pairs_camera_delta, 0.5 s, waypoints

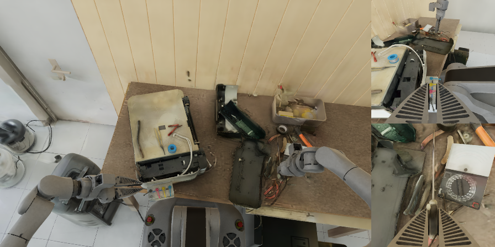R 458 230 1265, 1 31 95, 100 9 -4, 18. L -186 253 1060, 75 14 65, 23 86 -45, 14. Camera 1277, 1 -50 -87

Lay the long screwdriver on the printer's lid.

R: position x=+1 y=-34 z=-60 rotation rx=+0.0 ry=-0.7 rz=-0.2 grip=-13 | L: position x=+0 y=+0 z=+0 rotation rx=+0.0 ry=+0.0 rz=+0.1 grip=+1
